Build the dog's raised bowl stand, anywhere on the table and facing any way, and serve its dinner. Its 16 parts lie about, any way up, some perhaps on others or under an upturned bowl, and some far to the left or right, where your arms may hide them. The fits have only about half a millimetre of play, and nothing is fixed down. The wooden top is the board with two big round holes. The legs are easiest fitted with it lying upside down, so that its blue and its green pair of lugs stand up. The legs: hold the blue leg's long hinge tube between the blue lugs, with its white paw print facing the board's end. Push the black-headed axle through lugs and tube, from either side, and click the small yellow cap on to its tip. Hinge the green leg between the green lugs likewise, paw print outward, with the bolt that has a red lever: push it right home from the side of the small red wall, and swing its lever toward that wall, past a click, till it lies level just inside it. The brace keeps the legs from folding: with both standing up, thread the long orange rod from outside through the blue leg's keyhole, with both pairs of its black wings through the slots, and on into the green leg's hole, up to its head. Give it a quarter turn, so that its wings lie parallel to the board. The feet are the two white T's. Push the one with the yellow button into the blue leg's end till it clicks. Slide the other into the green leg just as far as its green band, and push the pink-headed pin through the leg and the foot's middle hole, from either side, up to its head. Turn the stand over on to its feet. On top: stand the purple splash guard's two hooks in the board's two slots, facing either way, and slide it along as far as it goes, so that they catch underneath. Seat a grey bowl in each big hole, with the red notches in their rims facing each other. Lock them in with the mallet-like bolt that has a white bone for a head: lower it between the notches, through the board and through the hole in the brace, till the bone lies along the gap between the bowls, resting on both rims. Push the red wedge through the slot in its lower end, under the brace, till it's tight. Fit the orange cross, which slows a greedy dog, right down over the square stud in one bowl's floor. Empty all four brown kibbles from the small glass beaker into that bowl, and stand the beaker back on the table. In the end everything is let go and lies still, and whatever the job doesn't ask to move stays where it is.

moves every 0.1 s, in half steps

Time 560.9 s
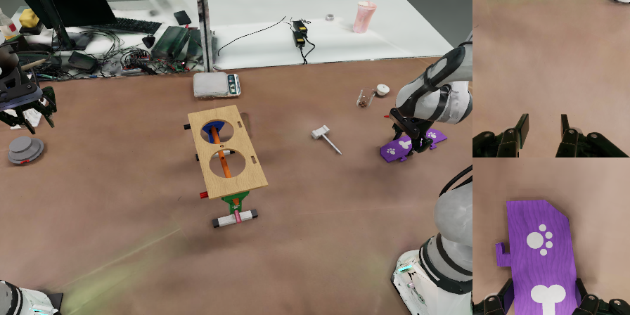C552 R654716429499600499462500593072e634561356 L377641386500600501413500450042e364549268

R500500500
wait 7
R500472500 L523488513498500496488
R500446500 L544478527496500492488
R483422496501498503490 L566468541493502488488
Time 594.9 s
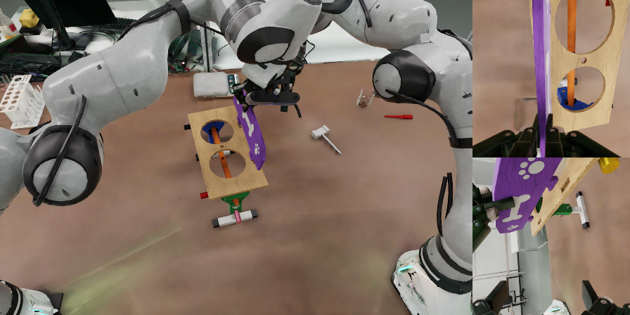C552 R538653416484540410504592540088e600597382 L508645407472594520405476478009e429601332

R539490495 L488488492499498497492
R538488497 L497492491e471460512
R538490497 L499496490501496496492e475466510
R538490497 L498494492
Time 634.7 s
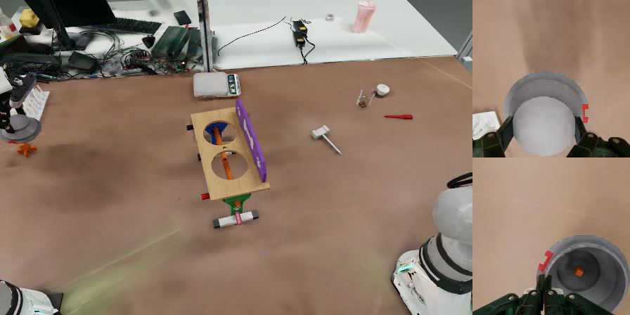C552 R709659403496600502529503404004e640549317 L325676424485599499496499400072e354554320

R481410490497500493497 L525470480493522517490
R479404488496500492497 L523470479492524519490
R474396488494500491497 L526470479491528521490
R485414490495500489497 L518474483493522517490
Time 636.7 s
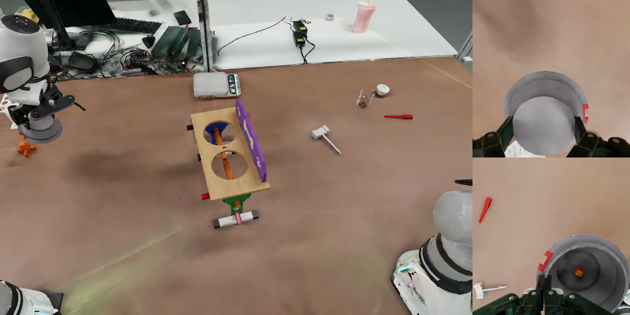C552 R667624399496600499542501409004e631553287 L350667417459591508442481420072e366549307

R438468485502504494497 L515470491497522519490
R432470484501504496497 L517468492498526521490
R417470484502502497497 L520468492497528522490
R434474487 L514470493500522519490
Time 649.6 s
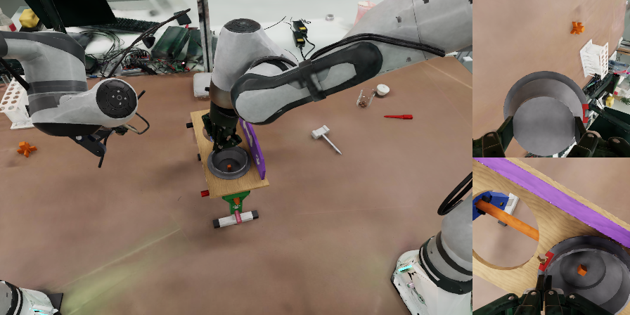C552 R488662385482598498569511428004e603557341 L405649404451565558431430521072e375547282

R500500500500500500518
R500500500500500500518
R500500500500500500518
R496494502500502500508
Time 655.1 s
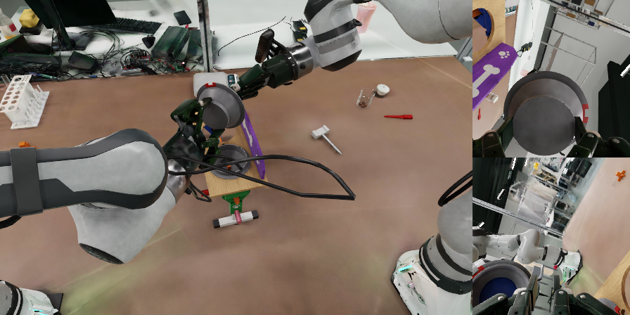C552 R495626399413513452490590543022e614557347 L490615372542507590466409523072e376551262

R505516532522460536500 L527486510498500489490
R506514530522460536500 L526488508497502491490
R508514532522460536500 L519496508497502493490
R510514533521460538500 L509502504
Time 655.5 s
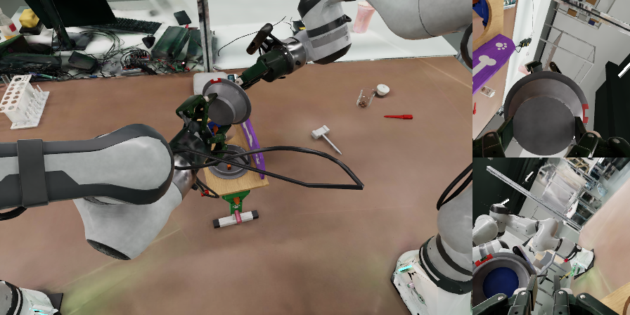C552 R496624401421504439469583547022e613564359 L493613373543505590463410523072e376551265

R510516533521460538500 L501502503
R508516534521460538500
R507518533521460538500 L497498498
R502516533521460538500 L495496497
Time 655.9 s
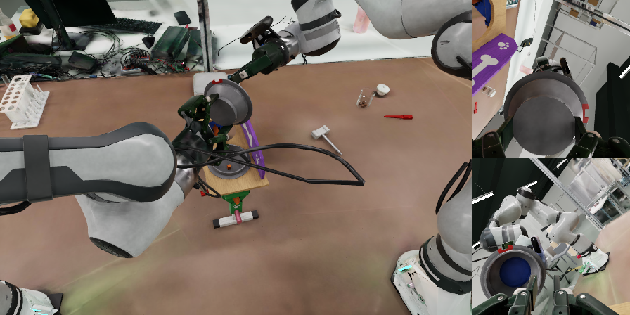C552 R498621405434496425443568546022e611576372 L494614373543506590462411524072e377550267

R499514531521460538500 L495496497
R492516519522460539500 L495496497
R487518506522460539500 L495496497
R482526495517470528500 L495496497
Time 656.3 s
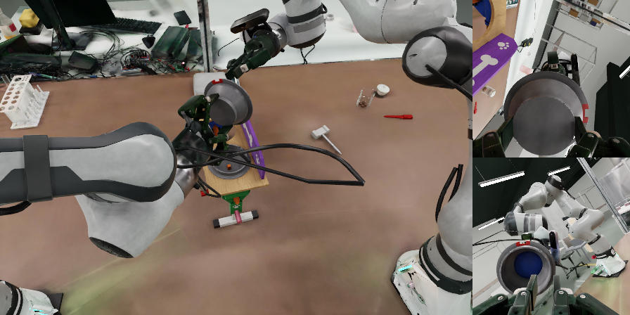C552 R498617406450492414424552539022e606588380 L494614373543506590462411524072e377550267

R481534490513480516500 L495496497
R484538487509488508500 L495496497
R490536486507494504500 L495496497
R494534484506494502500 L495496497
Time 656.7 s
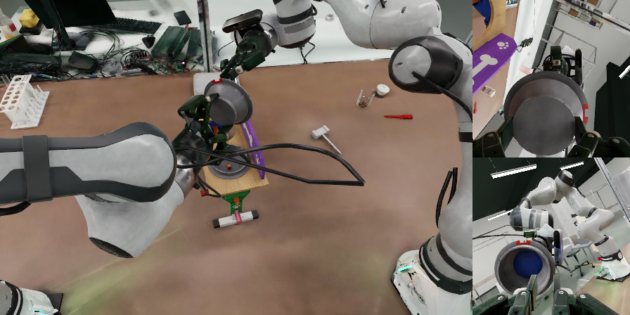C552 R496617404455492411419546536022e602594382 L494613373543506590462411524072e377550267

R494534484506496502500 L495496497
R492536480504496501500 L494500498
R493536481504496501500 L496502499
R496538485 L496504499
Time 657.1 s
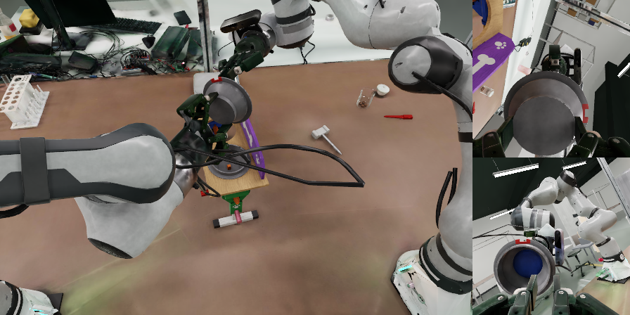C552 R495616403456492410418545536022e602594382 L494613373543505590462410523072e377550266

R498538489 L498504499
R499538490
R500538493
R500538493
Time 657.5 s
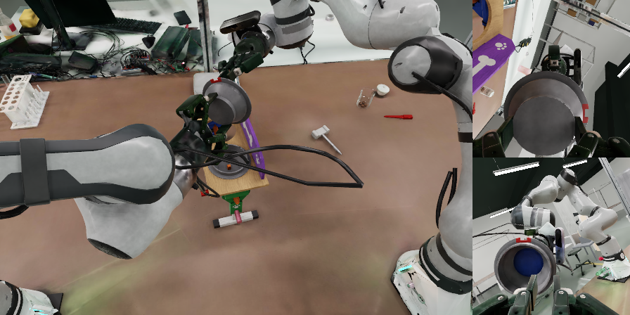C552 R495617402457493410418545535022e602594382 L493613373543505590462410523072e377550266

R497534493
R495524497
R494516498
R496506502
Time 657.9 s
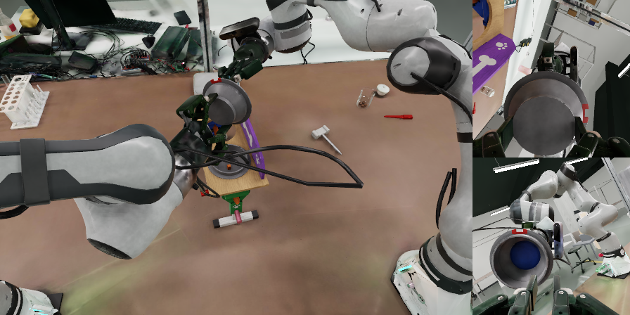C552 R495621401458493410418545535022e601595382 L494613373543505590462410523072e377550266

hold
R501496503
R501496503
R502496501
R503496502
R503496502
hold
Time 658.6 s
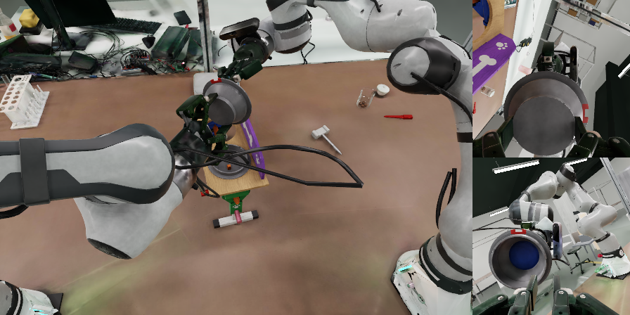C552 R494621402457493410418545536022e602595382 L494613373543506590462410524072e377550266

hold
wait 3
R489496476
R479494452501502498500
R471494435
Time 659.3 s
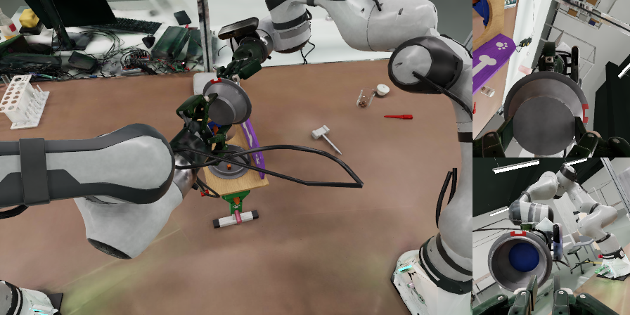C552 R494620401457493410418545535022e602594382 L494613373543506590462410524072e377550266

R471494428
R475496433499502497500
R480496446
R484496458
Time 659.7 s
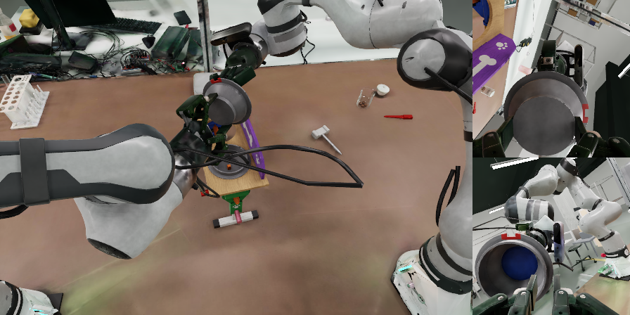C552 R489620390459496409418546535022e601587378 L494613373543506590462410524072e377550266

R487496470497506501500
R485496478496506502500
R486494481494506501500
R485492483493506503500
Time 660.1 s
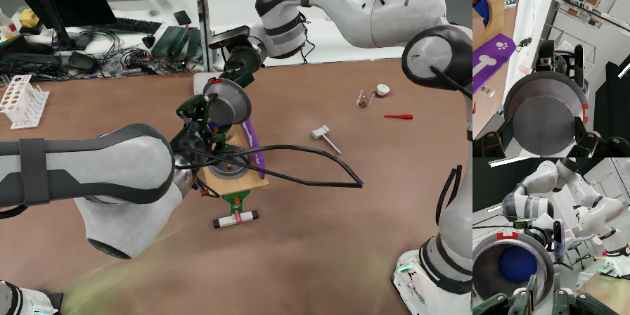C552 R489620387459497409419546536022e602585376 L494613373543506590462410524072e377550266

R486492486493506503500
R486490486495506504500
R486488488495506504500
R487488491495506504500
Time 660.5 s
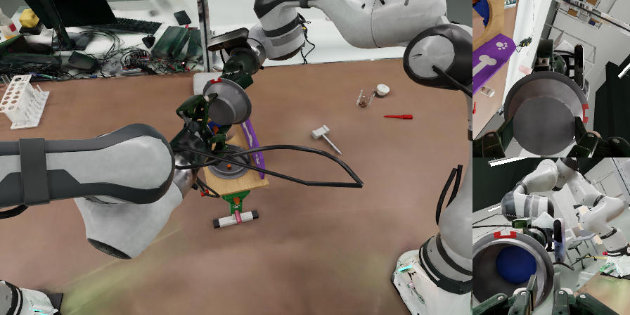C552 R488621385459497409419546535022e602584375 L494613373543506590462410524072e377550266

R487488491493506503500
R487488494493506503500
R491492496493506503500
R493492500496506502500
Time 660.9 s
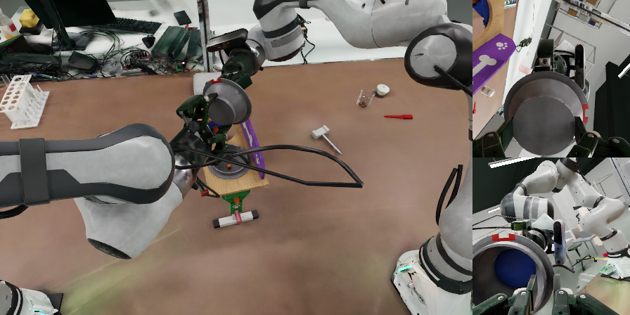C552 R487620384458496409419546535022e601583375 L494613373543506590462410524072e377550266

R493492503496506502500
R493492503496504502500
R496494502
hold
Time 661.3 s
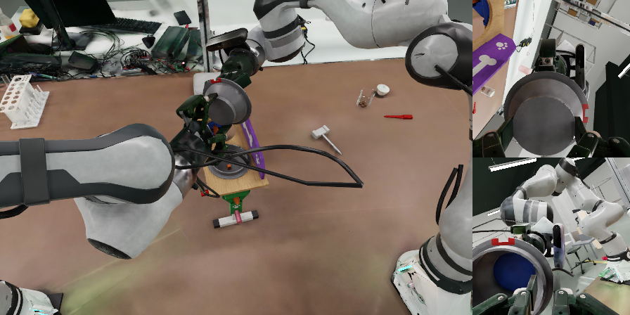C552 R486619384457495410419546536022e602583375 L494613373543506590462410524072e377550266

hold
hold
hold
R499500497500500500478
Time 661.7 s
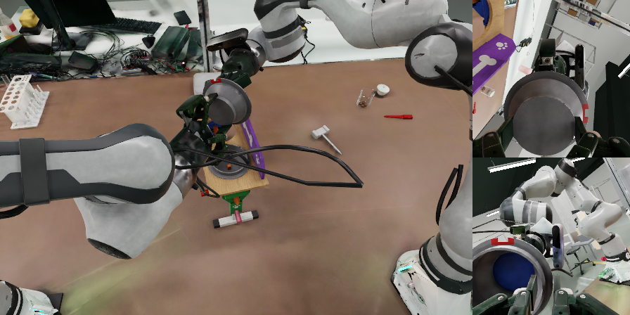C552 R486619384456494410419546537022e601583374 L494613373543506590462410524072e377550266

R501500498500500500478
R500500500500500500478
R500500500500500500493
hold
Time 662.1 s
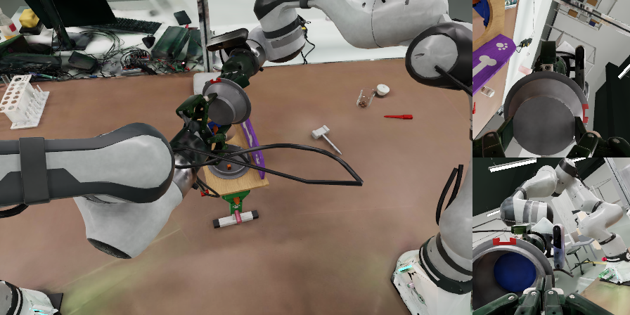C552 R486619384456494410419546536004e601582374 L493613373543506590462411524072e377550266

hold
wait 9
L501500498500500500516
L501500498500500500516
L501500498500500500516
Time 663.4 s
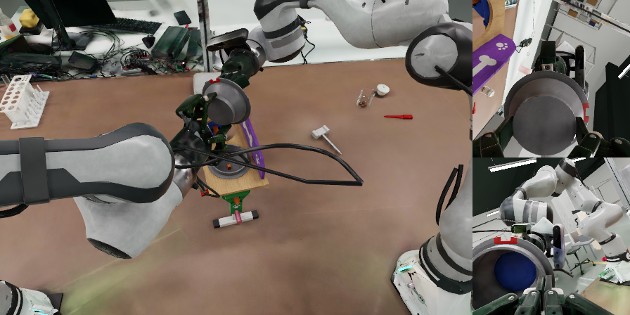C552 R486619384456494410419546537004e601582374 L494613373543506590462411524081e377550266

L501500498500500500513
L496504502
R502496501 L495506504
R502496501 L494506506
R502496501 L494506506
R502496501 L494506506
R502496501 L494506506
R502496501 L494506506
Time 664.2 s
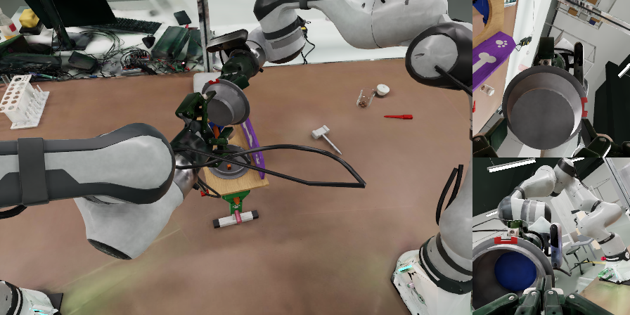C552 R486620384456494410419546537004e601582374 L494612373543505590462411524088e376550266

R502496501 L495506504
R502496501 L496506502
R502496501 L485502476
R502496501 L475498450
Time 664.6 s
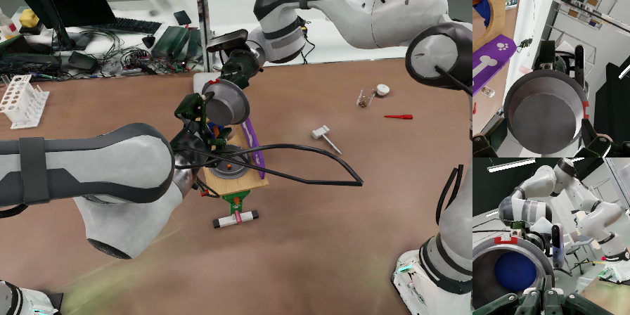C552 R486620384456494410419546537004e601582374 L493614373543507590462411525088e376551265

R502496501 L471494435495496489500
R502496501 L467484430494492477500
L465476441493486464500
L466474454489484455500
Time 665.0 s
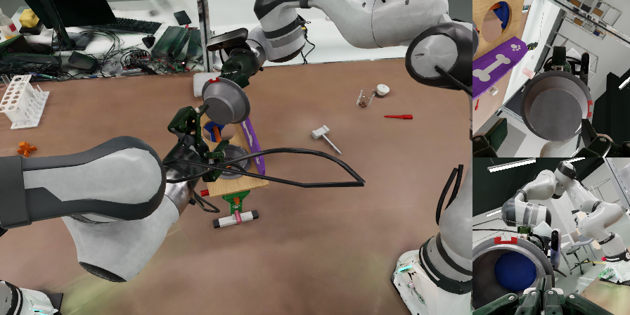C552 R486619384456494410419546537004e601582374 L491615365539509591453416528088e373552260

L464478467488482449500
L467482473489480447500
L468486476488480446500
L471486476489480445500
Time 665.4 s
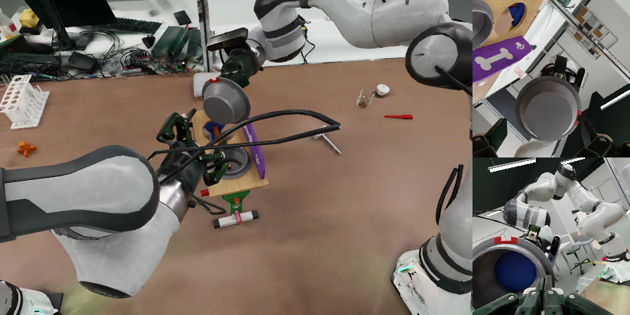C552 R486619384456494410419546537004e601582374 L487614362532509594432432529088e371553256

L472486477490480446500
L472484477490480446500
L472484477490480446500
L472482477491480444500
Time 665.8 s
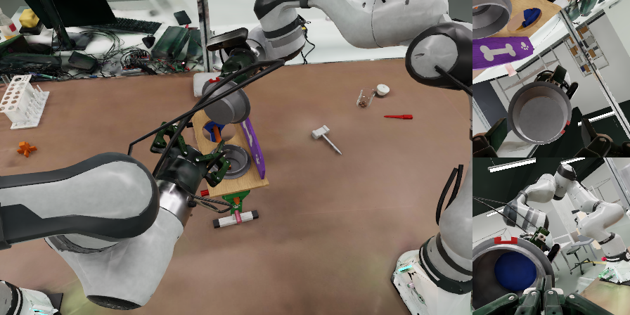C552 R486619384456494410419546537004e601582374 L485615360525509596417451526088e371554256

L474480478493480445500
L476480479493480445500
L477480480493482445500
L479478481494482443500
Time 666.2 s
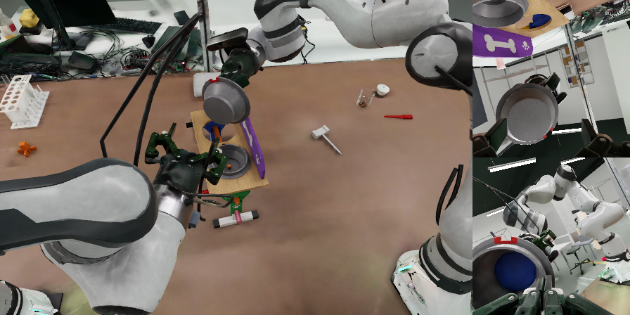C552 R486619384456494410419546537004e601582374 L481615359517511598405475519088e370554254

L482476481494480443500
L482476481496480445500
L484476480496480445500
L485476483496480445500
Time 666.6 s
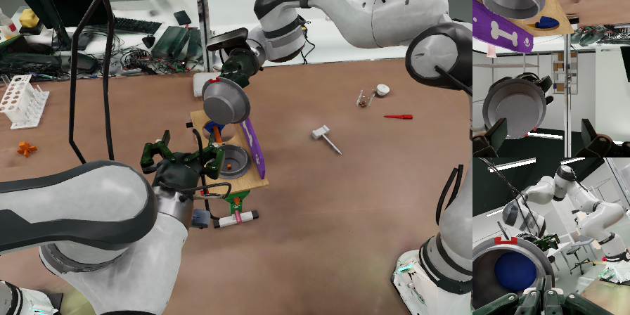C552 R486619384456494410419546537004e601582374 L478615358509513599400503508088e370555253

L484476485496480445500
L484476485497478443500
L484478485499478444500
L484478485499478444500
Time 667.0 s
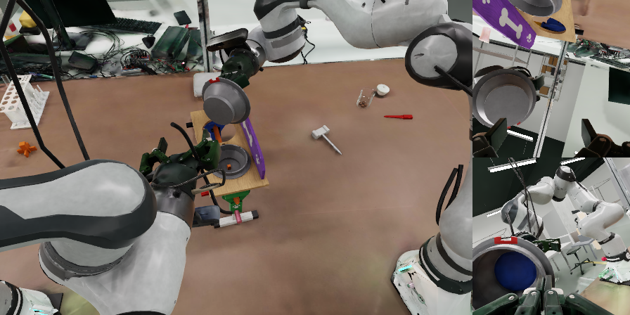C552 R486619384456494410419546536004e601583374 L475615357502516599403526498088e370555252

L484478487499478444500
L482476491499476444500e497506486
L484476492500476445500e499506487
L484476492500476445500
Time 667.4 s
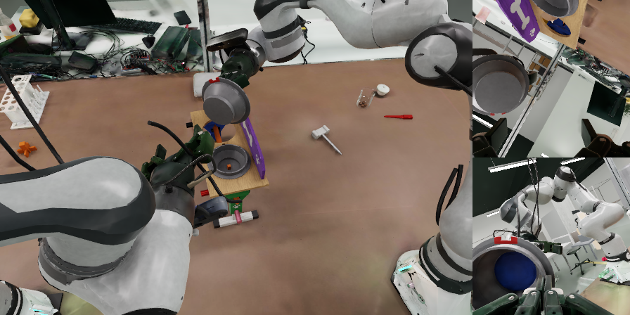C552 R486619384456494410419546536004e601583374 L472615355495521598416552485088e370555252

L485480490499476447500
L485480490499474447500
L484478492500474445500
L484478492502474446500
